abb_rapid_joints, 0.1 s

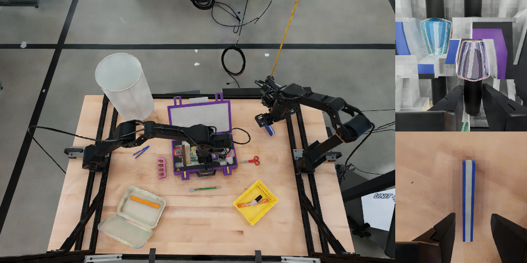R joints -54 88 49 -51 0 11, 198 -323 63, 0 0 -100, 41 -91 0, 30. L joints 6 137 111 -60 -1 -2, 37 -14 32, 1 -7 -100, -99 -12 0, 15. Camera -299 4 1055, 41 1 -91, 1 -100 -1
T_ROB_R: MoveAbsJ [-54.4,88.2,49.5,-50.7,0.0,10.8], vmax, fine, tool0;
T_ROB_R: g_MoveTo 29.9;
T_ROB_L: MoveAbsJ [5.9,137.4,110.5,-59.5,-0.8,-1.8], vmax, fine, tool0;
T_ROB_L: g_MoveTo 15.2;

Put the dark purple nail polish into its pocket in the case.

T_ROB_R: g_MoveTo 29.5;
T_ROB_L: MoveAbsJ [5.9,137.7,109.9,-58.7,-0.7,-1.8], vmax, fine, tool0;
T_ROB_L: g_MoveTo 0.0;
